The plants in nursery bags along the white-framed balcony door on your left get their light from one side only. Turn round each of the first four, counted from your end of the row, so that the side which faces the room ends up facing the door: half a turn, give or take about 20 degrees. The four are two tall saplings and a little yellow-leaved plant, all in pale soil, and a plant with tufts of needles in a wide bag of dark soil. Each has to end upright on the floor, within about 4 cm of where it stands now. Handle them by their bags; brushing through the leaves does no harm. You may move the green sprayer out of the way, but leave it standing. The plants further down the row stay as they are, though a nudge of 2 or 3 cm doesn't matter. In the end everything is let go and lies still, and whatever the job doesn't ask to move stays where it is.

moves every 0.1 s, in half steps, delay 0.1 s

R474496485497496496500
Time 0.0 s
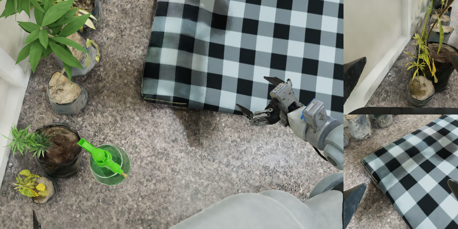C577 R547777330442557558571502570102e638684226 L403777254479528594598501522101e476706133

R449490468496494496500
R436482463495492497500
R436484463496492496500
R433482464496492496500
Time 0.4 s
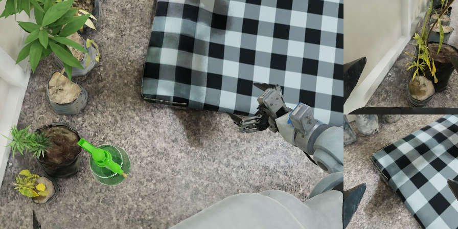C577 R538776323443562553568501573102e638685227 L403777254479528594598501522101e476706133

R435482465495492497500
R435482465496492496494
R433482464496492494494
R433480464497490496500
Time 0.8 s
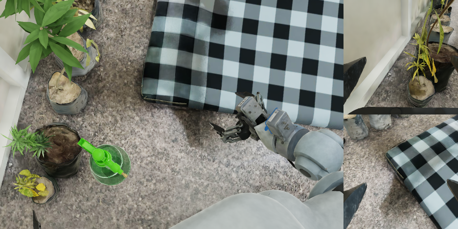C577 R527774317443567548565501576099e637688229 L403777254479528594598501522101e476706133

R435480465496492498500
R436484463496492496500
R435482465496492496500e486538533
R434480467496492496500e485540539
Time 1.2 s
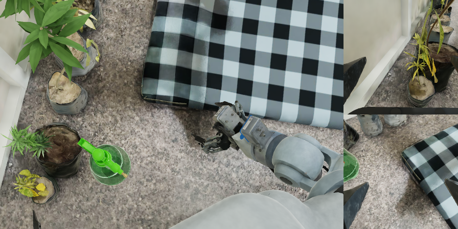C577 R514771308444571542561500579096e633696233 L403777254479528594598501522101e476706133

R432480462496490496500
R433480464496492498500
R435482465497492496495
R433482464496492496495e491516674
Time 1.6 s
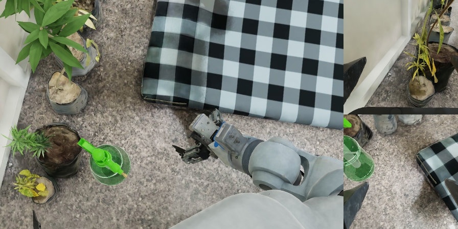C577 R502769301445575537557501582095e628704245 L403777254479528594598501522101e476706133

R436482463498488495500e477514676
R435480465501488494500
R432482462498488495500
R435480465497488496500e424526616
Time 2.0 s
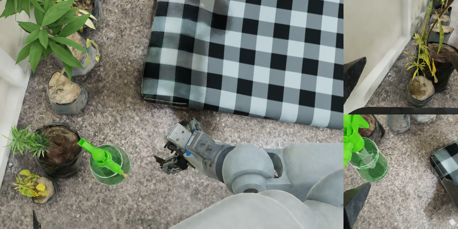C577 R490767293448579531552501585092e620709274 L403777254479528594598501522101e476706133

R436482468498490495500e413524607
R437484469499490493500
R441484471500490496500
R463490484501494498500
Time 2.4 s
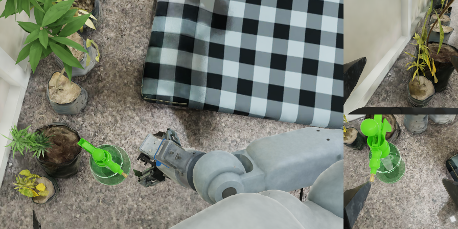C577 R478764286449582526547501588092e604714291 L403777254479528594598501522101e476706133

R471494486501496498494e450504538
R472496484500496496494e446504540
R470494488
R478496491499496497500
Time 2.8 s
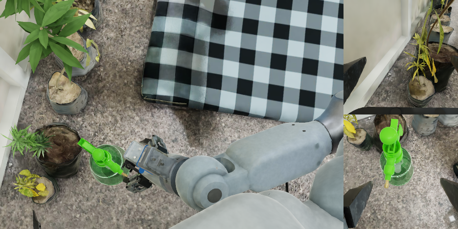C577 R473763283450583525545500589086e594716298 L403777254479528594598501522101e476706133

R483498489e462492535
R483494498e462484544
R486496497503498499500
R487498494501498498500
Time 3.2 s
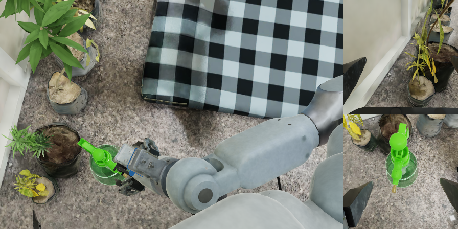C577 R470762281451584523544501590086e588715302 L403777254479528594598501522101e476706133

R488498492499498497500e465484534
R488498496e463474547
R491496504
hold
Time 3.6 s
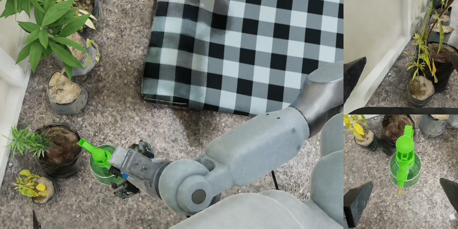C577 R468762280452585523543501590086e582713307 L403777254479528594598501522101e476706133

hold
hold
R486526506
R469550513
R473552513e471484526
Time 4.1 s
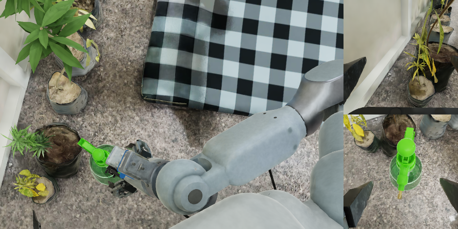C577 R465765281451584523543501590086e580712308 L403777254479528594598501522101e476706133

R475552514e466478532
R468556520
R476546517
R482538513e476488517
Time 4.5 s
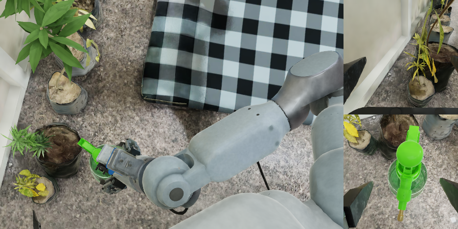C577 R459775283452585523543501590086e574711312 L403777254479528594598501522101e476706133

R479538512e470484521
R479540514
R483536512
R487530509
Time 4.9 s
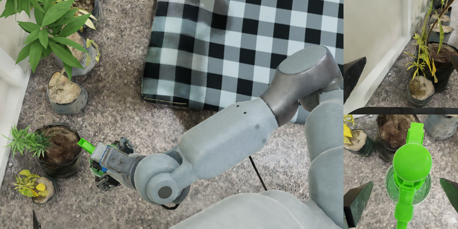C577 R455783285452585523543501590086e570709314 L403777254479528594598501522101e476706133

R493518505e485488513
R499506502500498500460e489486513
R499498502500498500460
R502500501500500500460
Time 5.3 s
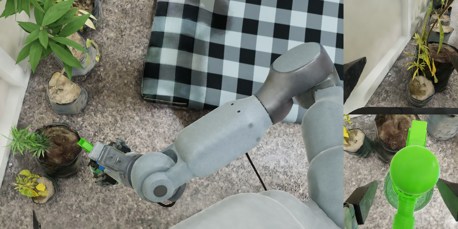C577 R453785286452585522543501590065e567708315 L403777254479528594598501522101e476706133

R502500501500500500460
R502500501500500500460
R501500498500500500465
R501500498500500500466
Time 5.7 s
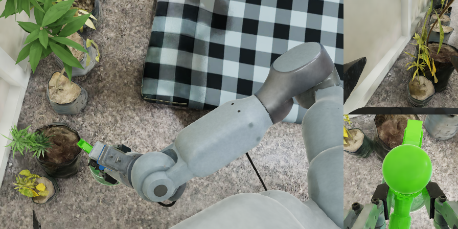C577 R453785286452585523543500590035e567708315 L403777254479528594598501522101e476706133

R501500498500500500466
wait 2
R501490498
R501478498
R497470501
R493464505e490478520
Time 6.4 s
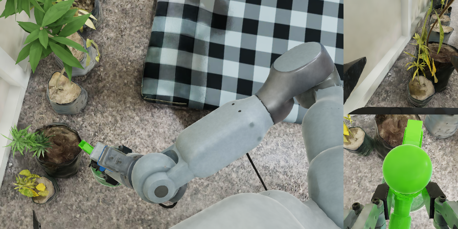C577 R454784286452585522543500590035e567708315 L403777254479528594598501522101e476706133

R496476504e489482517
R495488502
R496496498
R496494500
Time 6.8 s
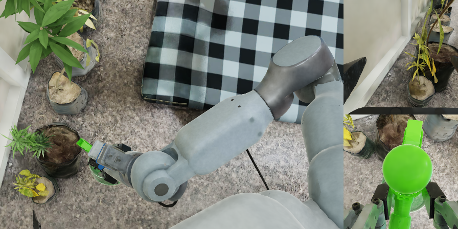C577 R454781286452585523543500590035e567705318 L403777254479528594598501522101e476706133

R496496503
R497496501
R497496501
R496496503
R496496503
R496496503
R496496503
R496496503
R497496501
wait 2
R529498501
R560498501
R575504497
R572502489498496499490
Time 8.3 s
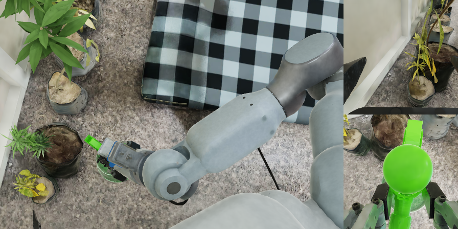C577 R463780288452584523543500590035e575702318 L403777254479528594598501522101e476706133

R573502492
R574502495
R575502493
R575502493
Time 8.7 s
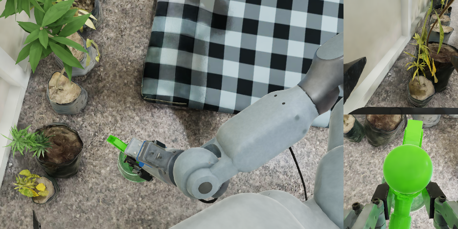C577 R477780288451584523542500591035e590697318 L403777254479528594598501522101e476706133

R573504492
R573504492
R576504491
R575504493e577462467
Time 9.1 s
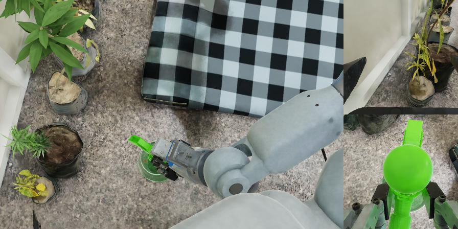C577 R492780288451584523542500591035e604689314 L403777254479528594598501522101e476706133

R575504493497498496490e577460462
R577502494
R572500498
R574504495
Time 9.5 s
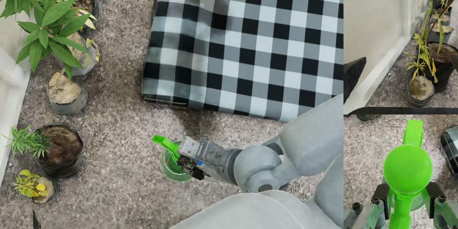C577 R507780288451585522541500591035e618679308 L403777254479528594598501522101e476706133

R577504494
R577504494
R577504494498500499490
R577504494
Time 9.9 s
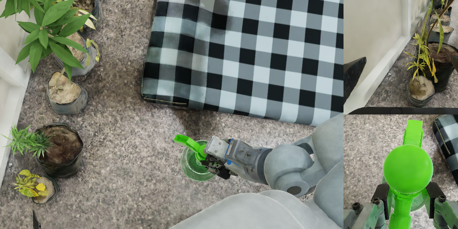C577 R521780288451584522540500592035e629667300 L403777254479528594598501522101e476706133

R576506495
R578506496
R580506497499498497490
R580508497
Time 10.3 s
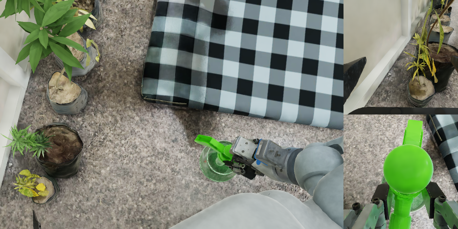C577 R536780288450584521539500592035e636655292 L403777254479528594598501522101e476706133

R580506500
R581506498
R581506498
R581506498
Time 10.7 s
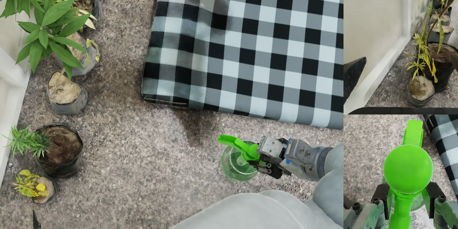C577 R550780288450584521539500592035e640644284 L403777254479528594598501522101e476706133

R580506500e499454488
R580508500e496460496
R581506498
R583506499
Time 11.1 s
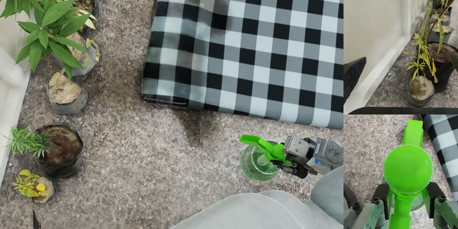C577 R565781288450584521539500592035e640635281 L403777254479528594598501522101e476706133

R580506500499498497490
R581506498
R585506500
R586506498
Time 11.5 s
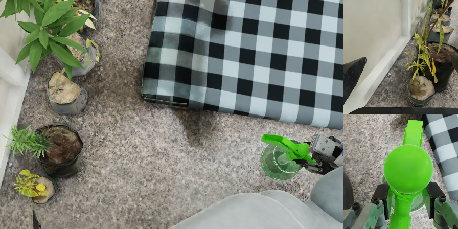C577 R577781289450584520538501592035e640630279 L403777254479528594598501522101e476706133

R580506497
R566504497e493490510
R555504496e495494511
R546504498
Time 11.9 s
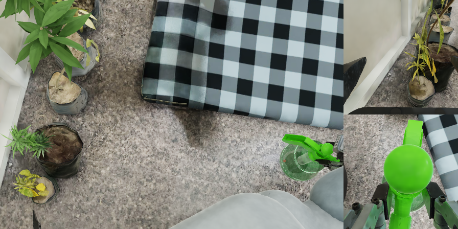C577 R590781289450584520538500592035e639628278 L403777254479528594598501522101e476706133

R536502500
R530502497
R521502497
R513508496
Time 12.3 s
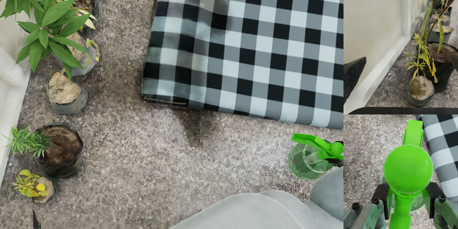C577 R596781289450585520538500593035e639628279 L403777254479528594598501522101e476706133

R507512495
R506514496
R506514496
R507514499
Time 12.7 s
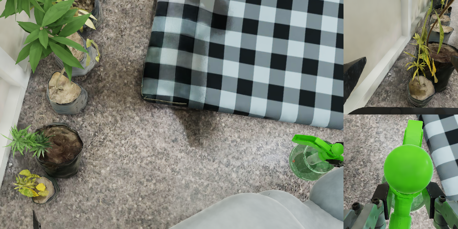C577 R596783289451585520538500593035e639629280 L403777254479528594598501522101e476706133

R505512498
R505506498
R505502498
R505502498
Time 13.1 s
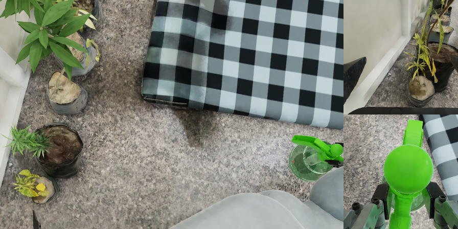C577 R596785289451585520538500592035e639631281 L403777254479528594598501522101e476706133

R505502498
R505502498
R505500498
R505500498
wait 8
R500500500500498500540
R500500500500498500540
R499500502500500500536
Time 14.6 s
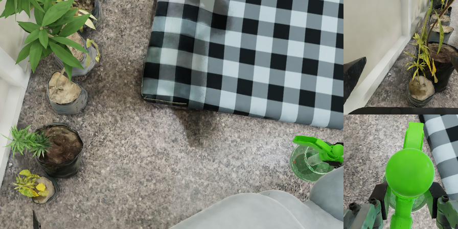C577 R597785289451585520538500593059e639631281 L403777254479528594598501522101e476706133

R499502502500500500517
hold
hold
hold
